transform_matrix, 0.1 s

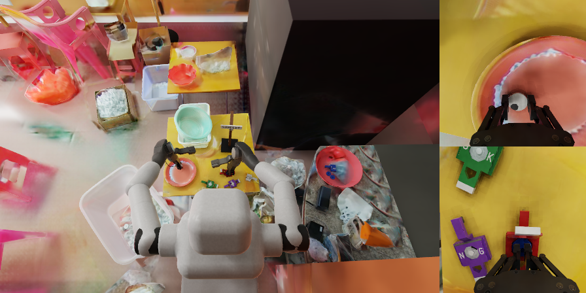R 449 -61 23, -5 21 -98, 98 18 -1, 6. L 502 241 21, 5 -16 -99, -94 -33 0, 27. Camera -83 4 1414, 46 -1 -89, -2 -100 0
right matrix: -0.170 0.984 -0.048 0.449 0.961 0.176 0.213 -0.061 0.218 -0.010 -0.976 0.023; gripper: 0.006
left matrix: 0.330 -0.943 0.052 0.502 -0.929 -0.334 -0.160 0.241 0.168 0.004 -0.986 0.021; gripper: 0.027

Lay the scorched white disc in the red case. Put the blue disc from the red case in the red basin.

right matrix: -0.168 0.985 -0.049 0.451 0.961 0.175 0.214 -0.066 0.220 -0.011 -0.976 0.048; gripper: 0.002
left matrix: 0.329 -0.943 0.051 0.503 -0.929 -0.333 -0.159 0.241 0.167 0.005 -0.986 0.051; gripper: 0.021
